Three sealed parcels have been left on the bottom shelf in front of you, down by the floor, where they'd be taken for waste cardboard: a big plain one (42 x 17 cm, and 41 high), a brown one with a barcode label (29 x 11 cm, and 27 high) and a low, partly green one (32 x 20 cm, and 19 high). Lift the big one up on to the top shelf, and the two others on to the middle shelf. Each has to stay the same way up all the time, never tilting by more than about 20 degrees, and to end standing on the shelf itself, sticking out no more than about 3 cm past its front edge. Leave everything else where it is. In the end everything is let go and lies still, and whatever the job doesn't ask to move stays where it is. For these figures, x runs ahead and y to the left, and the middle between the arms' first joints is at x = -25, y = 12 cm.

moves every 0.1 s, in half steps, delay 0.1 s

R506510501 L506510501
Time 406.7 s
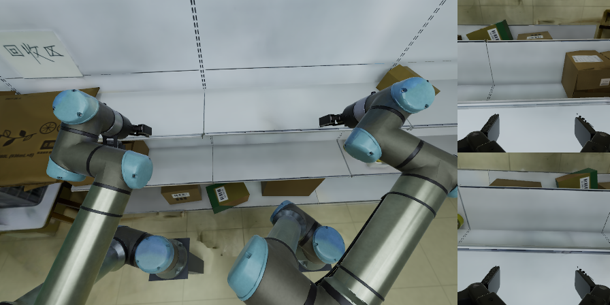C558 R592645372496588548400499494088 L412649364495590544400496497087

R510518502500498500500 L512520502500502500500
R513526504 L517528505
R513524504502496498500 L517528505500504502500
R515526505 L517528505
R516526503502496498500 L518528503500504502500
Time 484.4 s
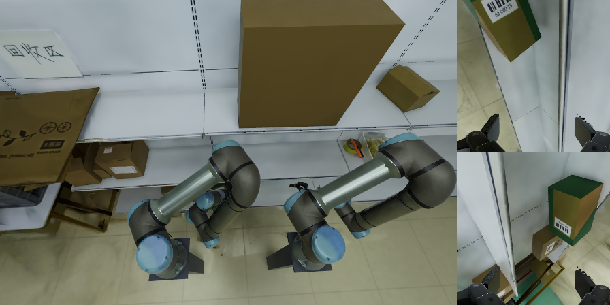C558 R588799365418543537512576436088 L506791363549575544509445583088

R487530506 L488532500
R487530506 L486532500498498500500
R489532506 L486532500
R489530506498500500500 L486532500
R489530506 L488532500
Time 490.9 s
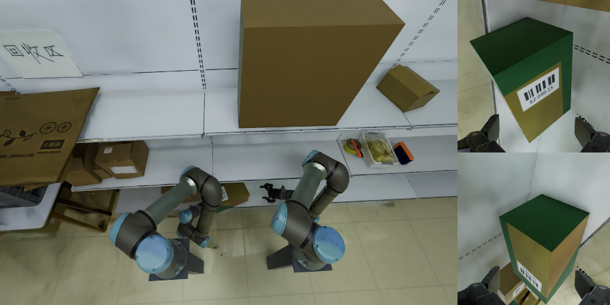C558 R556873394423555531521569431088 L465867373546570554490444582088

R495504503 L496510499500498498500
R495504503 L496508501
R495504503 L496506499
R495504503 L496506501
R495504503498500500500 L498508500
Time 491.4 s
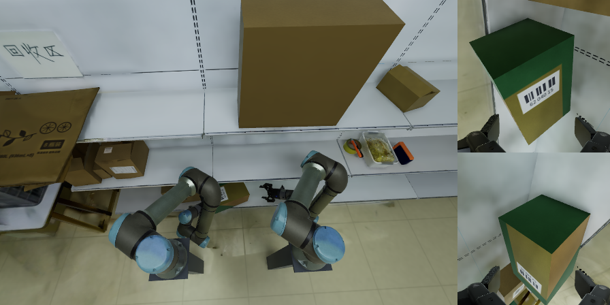C558 R556874395423555531521569431088 L465868373547570555488444582088

R495504503 L496508499
R497504504 L496506499
R497504504 L496506499
R498504502 L498508500
R496504501 L498508500
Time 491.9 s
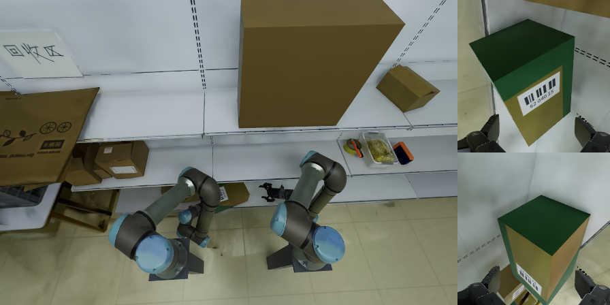C558 R555875395423555531521569430088 L464869373547570555488444582088

R498502502 L496508499
R496502501 L496506499
L496504499
hold
hold
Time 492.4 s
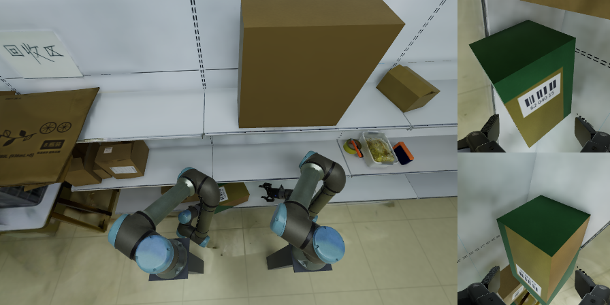C558 R555876396423555531521569430088 L464870374547570554488444582088

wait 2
R495508507500500498500 L496510501
R489518514 L489520506500498500500
R487524520 L485528508
R487524518498500498500 L484528510500496500500
R487522518 L485526508
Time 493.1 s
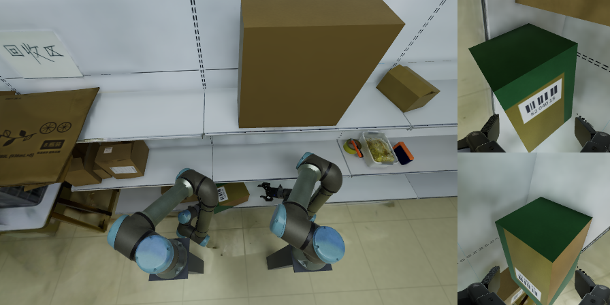C558 R552880399423556531522568430088 L461875375546570555487444582088

R485524518 L484526510
R487524518 L485528508500498500500
R485524518498500498500 L486528510
R487524518 L487528508502496498500
R485524518 L486528510
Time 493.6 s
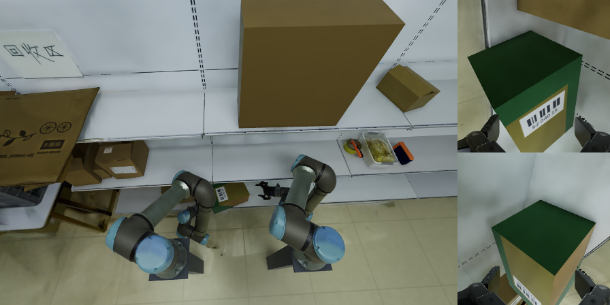C558 R549884403424558530523567430088 L458880377545569556486444581088

R487524518498500498500 L487528508
R487522520 L486528510500498500500
R487524520 L488528510502496498500
R487524520500500498500 L488528510
R485524518 L488528510
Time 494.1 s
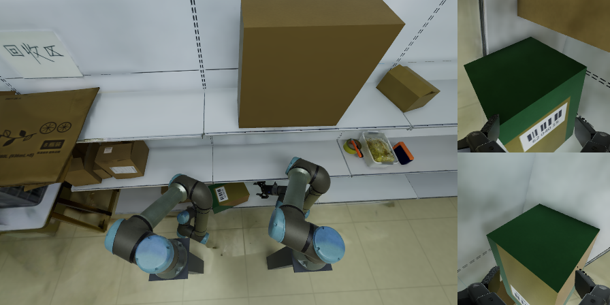C558 R546890407425559530524566429088 L456886380545568559483442580088

R487524518499500496500 L489528508500498500500
R487524518 L490528509500496498500
R487524518 L490528511
R487524518498502498500 L488528510502496498500
R485524518 L490528511
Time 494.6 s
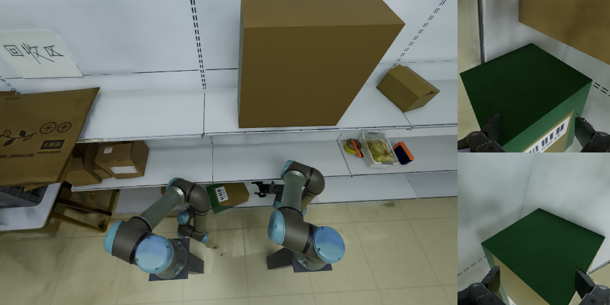C558 R543895411426560530525566429088 L454892382544567560481442579088

R487524518 L490528511502496498500
R487524518499500496500 L490530511
R487524518 L490530511502496498500
R485524518 L490528511502496498500
R487524518500502498500 L492528513
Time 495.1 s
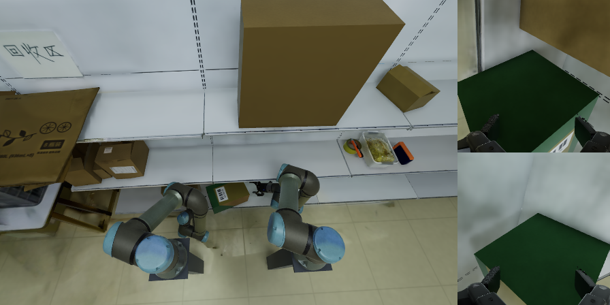C558 R540901416428563530526564428088 L451899385543565563478441577088

R485524518 L490528511500496498500
R487524518499502496500 L492528511500496498500
R487524520 L492528511
R487524518497500495500 L492528513500494498500
R487522518 L492528513
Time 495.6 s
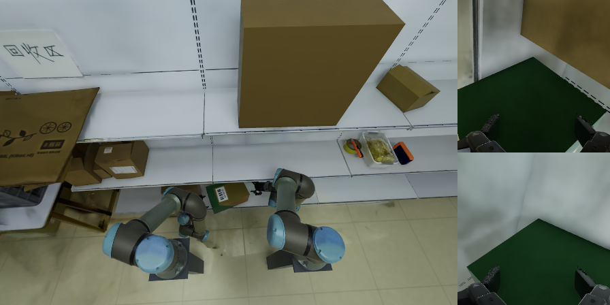C558 R537906420429564530527563427088 L450905388542564564475441576088

R490516511 L493518507
R492514509500502498500 L495516507500498500500
R490514509 L497516508
R490514513499502496500 L496518510498496500500
R489512508 L501514508
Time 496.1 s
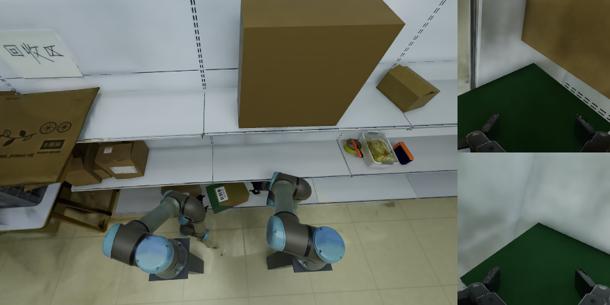C558 R534909423431566530528562427088 L449909390541564565472441576088

R487510504 L505510509
R486508502 L511508510
R486506500 L509508506
R488504498 L510506504
R490502498 L510504504
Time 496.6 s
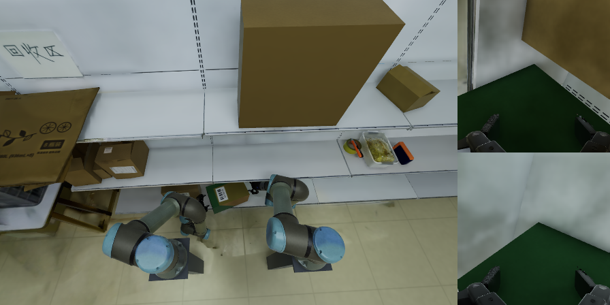C558 R531911423431566530528562426088 L451911392540565565472441576088

R490502496 L512500504
R490500496 L510500502
R490500496 L510500502
R492500499 L510500504
R494502497 L508500503
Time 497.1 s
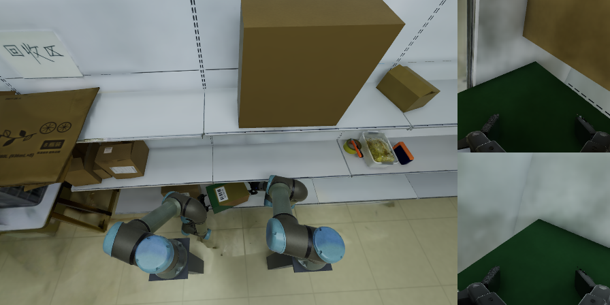C558 R529911422431566530528562426088 L453911393540565565472441576088

R496502497 L506500503
R496500497 L504500501
R494500499 L506500501
R494500499 L506500503
R494500499 L508500503
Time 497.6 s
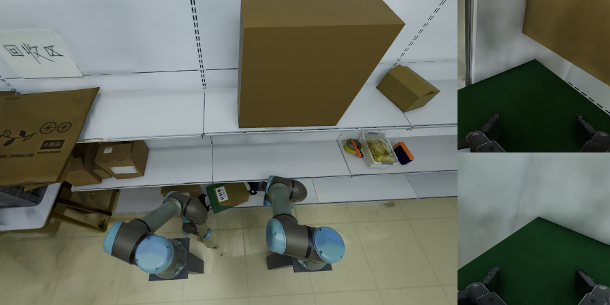C558 R528911422431566530528562426088 L454911393540565565472441576088

R496500497 L506500503
R494500497 L508500503
R494502497 L506500503
R494502497 L508500503
R494500497 L508500501
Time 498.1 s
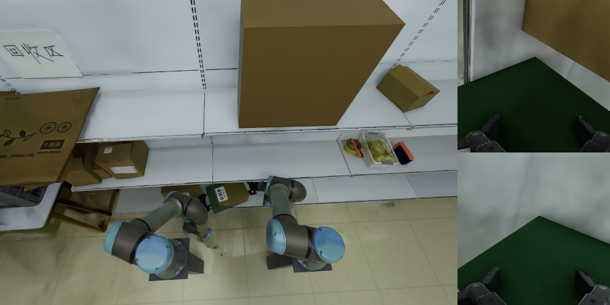C558 R527911422432567530528562426088 L454911394540565565472441576088

R493500495 L508500501
R493500495 L508500501
R493500495 L508498501
R493500495 L508498501
R493500495 L508498499
R493500495 L508498501
R493500495 L508498501
R493500495 L508498501
R493500495 L508498501
R493500495 L508498501
R493500495 L508498501
R493500495 L508498501
R493500495 L508498501
R493500495 L508498501
R493500495 L508498501
R495488495 L508486501
R495476495 L508474501
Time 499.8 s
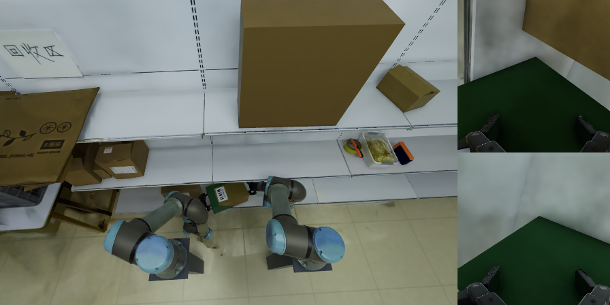C558 R527911421432567530528562426088 L454911393540565565472441576088

R497466493 L510464502
R501466496500502500500 L514462502
R503466492 L516464501
R506468491 L518464501
R508468489 L518464499
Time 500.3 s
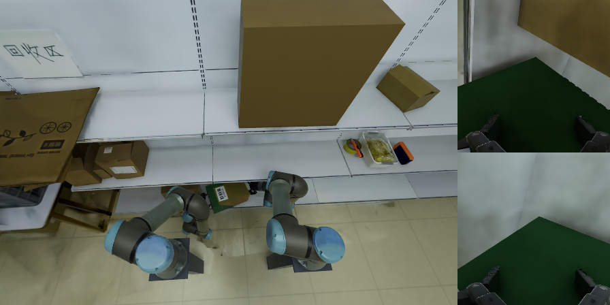C558 R529903420433567531527561426088 L456903392540565565472442576088

R508470489 L520464499
R508470487 L521466497502504498500
R510470487500502502500 L522468500
R511472484 L523470498
R511474486 L523472498
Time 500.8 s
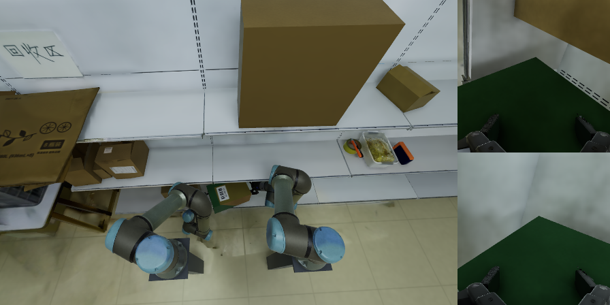C558 R532897417433567532526561426088 L458897391540565564473441576088

R504484490 L516480501
R499492496 L512488504
R496498499 L509494506
R496498497 L509494506
R496498497 L509494506
R494498497 L509494506
R494498497 L507494505
R494498497 L507494505
R494498497 L507494505
R494498497 L509494506
R494500497 L509494506
R494500497 L507494505
R494498497 L507494505
R495498495 L507494505
R495500495 L507494505
R494500497 L507494505
R494500497 L507494505
R495500495 L507494505
R495500495 L507494505
R495500495 L507494505
R502490490 L514486502500504498500
R509482485500502502500 L519478497
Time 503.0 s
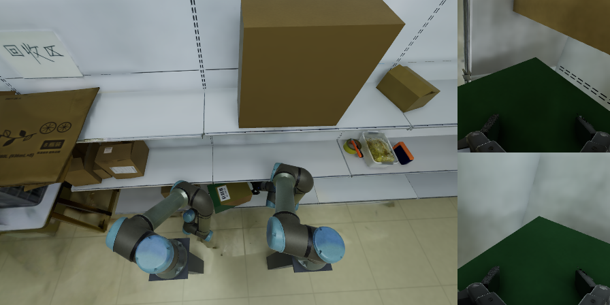C558 R533895417433567532526561426088 L459896390541565564473441576088

R513476480 L525472494
R515478482 L525474494502504498500
R515478480500502500500 L527474494
R515478480 L527474494
R517478481 L527474494500504498500
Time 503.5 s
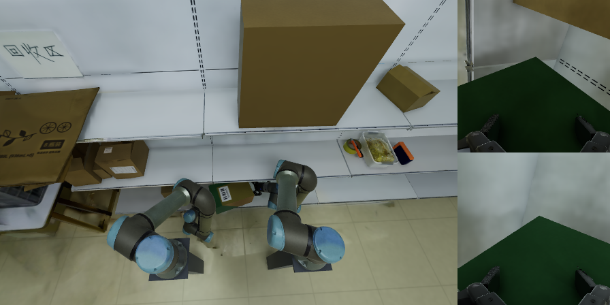C558 R537891413434567533525562425088 L463891388542565564474441577088

R517480481500502502500 L527476494
R517480481 L527476494
R517482481 L528476492502504498500
R518480479500502502500 L527476494
R518482479 L527478494502506498500
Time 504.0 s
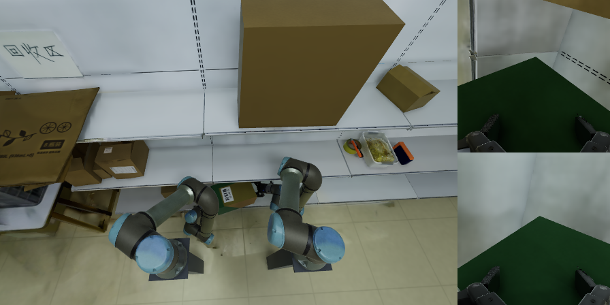C558 R542887409434567534524562425088 L467887385544565563476441577088

R518482479500504502500 L528478492
R518482479 L528478492
R518482479 L530478493500504498500
R518482479498502502500 L529478495
R518482479 L528478492
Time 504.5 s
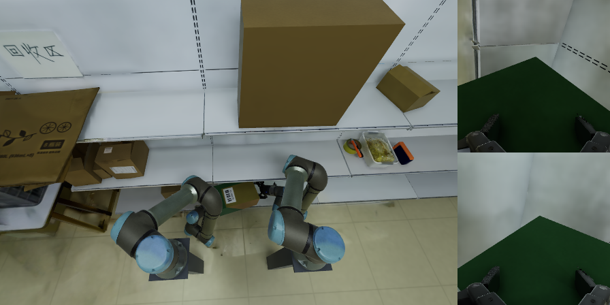C558 R547883404435567536521562424088 L472883382545565561478442578088

R518482479500504500500 L528476490502504498500
R518482479 L528476492
R518482479 L528476492
R518482477498502502500 L530478493500504498500
R518482479 L528478492
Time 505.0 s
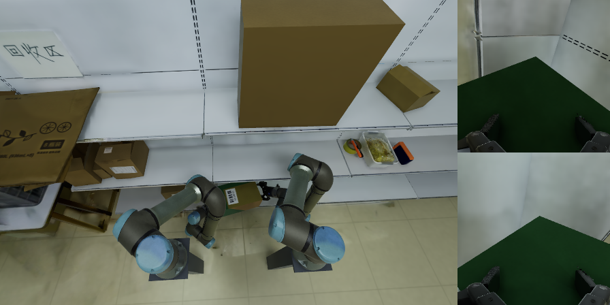C558 R552879399436567537520562424088 L477879379547565561479441578088

R516482478 L528478492
R516480478500502502500 L528476490500504498500
R516480478 L528476490
R516480478500504502500 L528476492502506498500
R516482478 L528476490
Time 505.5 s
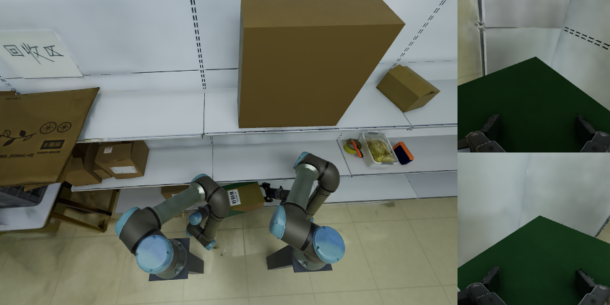C558 R556875396436567538519562424088 L480876377548565559481442579088

R516482476 L528476492
R516482478500502502500 L528476490500504498500
R516480478 L528476492
R516480478500504502500 L528476490
R516480478 L528476490500504498500
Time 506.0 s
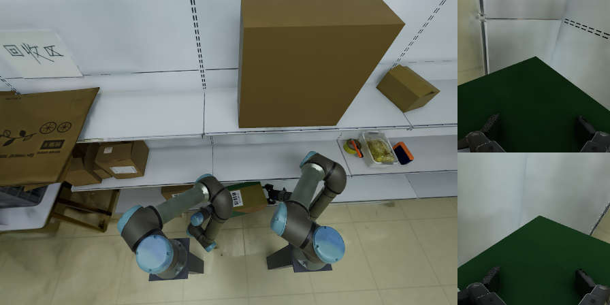C558 R561871391437567540517562423088 L485871374549565558483441579088

R516480476 L526476490
R514480476500502500500 L528476490
R516480476 L528476488502504498500
R516482478498504500500 L528476490
R516482476 L528476490
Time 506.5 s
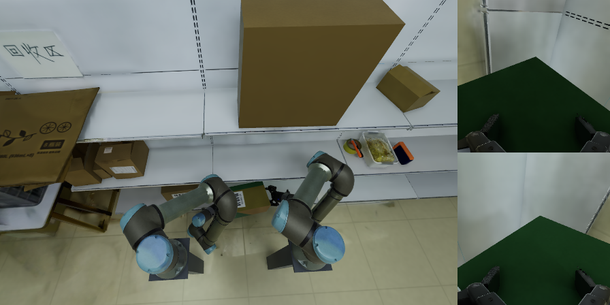C558 R565867386438567541515562423088 L489867371550564558485441579088

R516482476 L526476488500504498500
R514480476500502502500 L526476488
R514480478 L526476490
R516480478 L526476490500504498500
R514480478500502502500 L526476490
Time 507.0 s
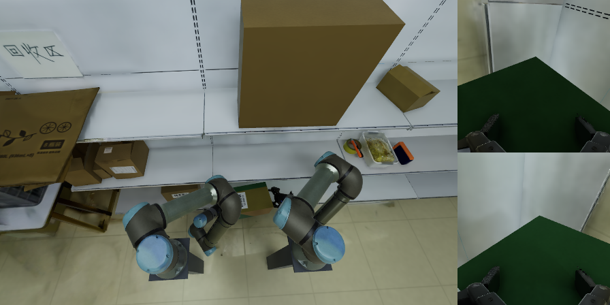C558 R569863382439567542514562423088 L492864368551565557486441580088

R514480476 L526474488
R514480478500504502500 L526476488
R514480476 L526474488500504498500
R514480478498504502500 L526476488
R514480478 L528474488
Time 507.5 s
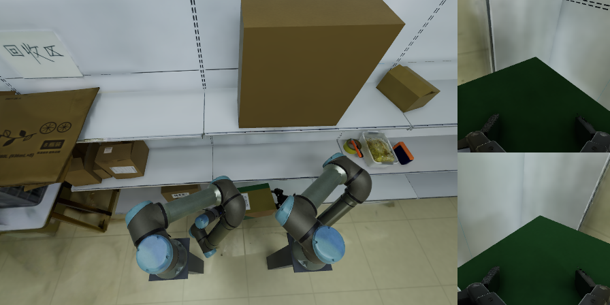C558 R573859378439566544512562423088 L496859365553565555488442580088

R514478478 L526474488500504498500
R514478478500502500500 L526474490
R514478478 L526474490
R513478480 L526474488502502498500
R514478478500502502500 L526472488503504496500
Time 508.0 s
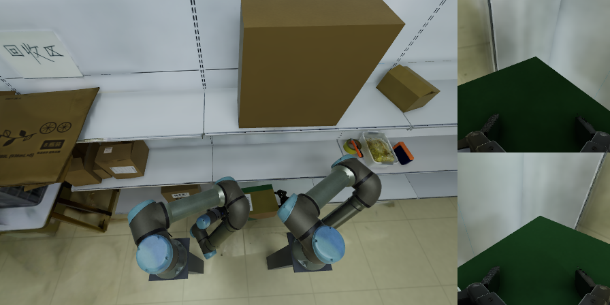C558 R577854374441567545511562422088 L500855363554565554489441580088

R514478478 L526472488
R514478478 L526474490
R513476480498502502500 L524472490
R511476480 L524472490500502498500
R511476482 L524472490
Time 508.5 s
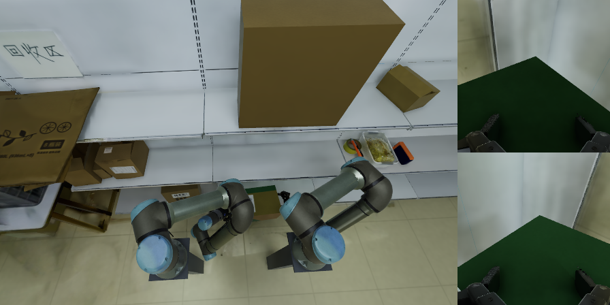C558 R582849369441567546510562422088 L505849360555564554490441580088

R511476482500502502500 L526472490500504498500
R513474482 L526472490
R513474480 L524470490
R511474482500502502500 L524470490500502498500
R511474482 L524470490
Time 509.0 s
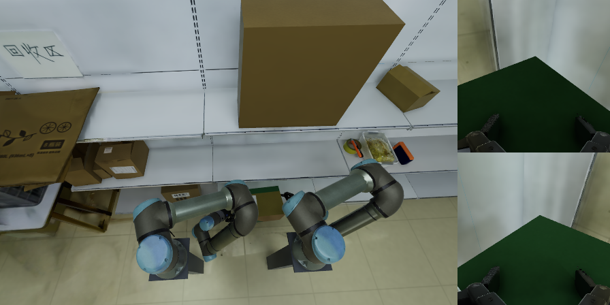C558 R585844366442567546509562422088 L508844358556564553491441580088

R509478485 L522474491500504498500
R506482487 L519478493
R499490492 L512486498
R497494495 L510492500
R494498497 L508494499
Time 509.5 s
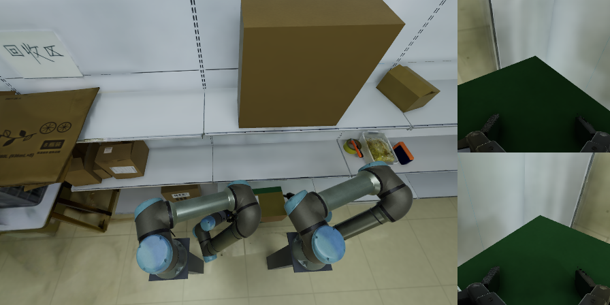C558 R588841364442566547508562422088 L510841356557564552493441580088

R494498497 L508494499
R494498497 L508494499
R494498497 L508496501
R494498497 L508496501
R494498497 L508496501
R494498497 L508496499
R494498497 L508496499
R494498497 L508494501
R494498497 L506496501
R494498497 L506496501
R494498497 L506496499
R494498497 L506496499
R499488492498502502500 L513486496
R506480487 L519478493
R511472484 L524470490
R511474484 L524470492500502498500
R509472483500502502500 L524468492
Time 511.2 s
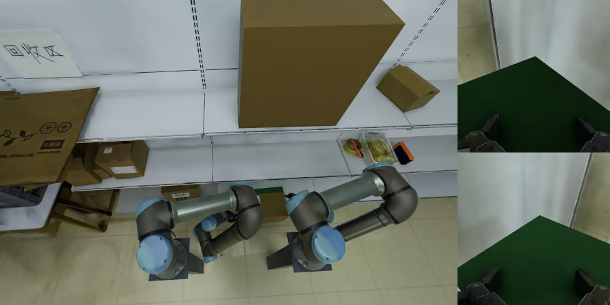C558 R590837362443567547507562422088 L513838355557564552493441580088

R509472485 L524468492500504498500
R511472486 L524468490
R509472485 L524468490
R511472486 L524468492
R509470485500502502500 L522468491
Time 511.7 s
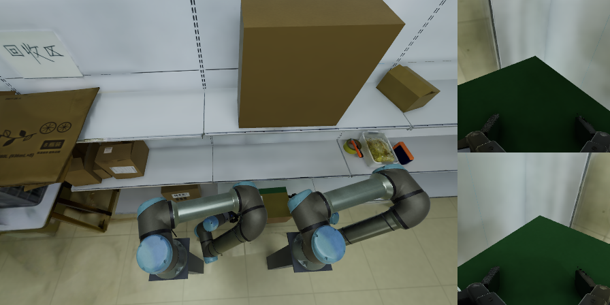C558 R594832359443567548507562422088 L516832353557564551494441581088

R508470487 L522468491500502498500
R508470487 L522468491
R508470487 L523468494
R508470487 L521468493500502498500
R508470487498502502500 L521468493
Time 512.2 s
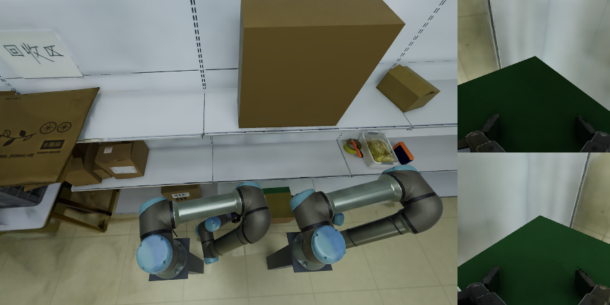C558 R597825357444567549506562422088 L520825351558564551495441581088

R508470489 L521466493
R508468489 L521466493498502498500
R508468491 L521466493
R508468491 L521466493
R508468491 L521466495
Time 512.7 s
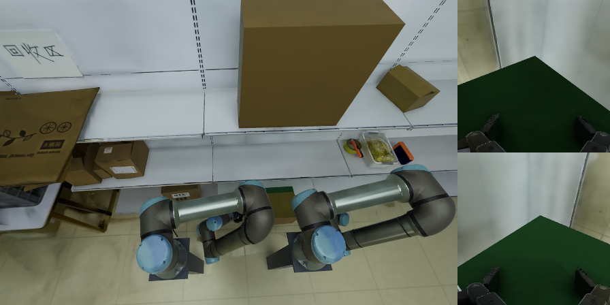C558 R601818355444567549505561421088 L523818350558564550495442581088

R508468491500502502500 L519466495500502498500
R506468491 L519466495
R505468493 L519466495
R507468493 L521466495
R507468493 L521466495
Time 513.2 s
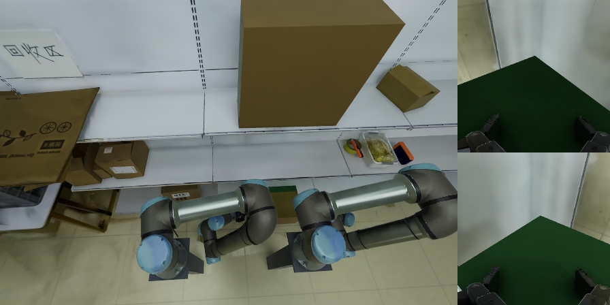C558 R604812354445567550504562421088 L526812350559564549496441581088

R507468493 L519466495
R505468495 L519466497
R505468495 L519466497500502498500
R505466495 L519466497
R505466495 L519464497
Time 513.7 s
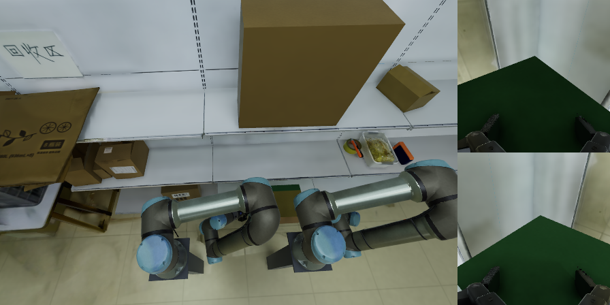C558 R607805353445567550504562421088 L529805349559564549496441581088

R505466497500502500500 L519464497
R507468497 L518464499
R505468497 L518466499
R505466497 L518464499
R505466497 L517464497
